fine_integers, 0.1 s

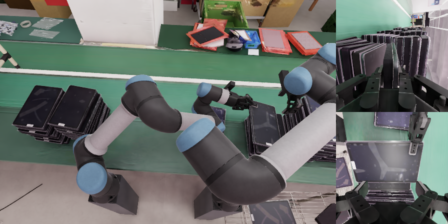R 330 -497 359, 6 0 -100, 100 -5 6, 85. L 407 -432 219, -11 -95 -28, -8 -27 96, 21. Camera -173 -18 1025, 54 3 -84, 6 -100 1
33047,-49701,35860,22464,21380,704,8494,40676,-43186,21874,18435,-1568,-487,2131

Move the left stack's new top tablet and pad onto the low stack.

33044,-49726,35873,22447,21396,703,8497,39452,-44618,21259,18176,-1404,-517,0
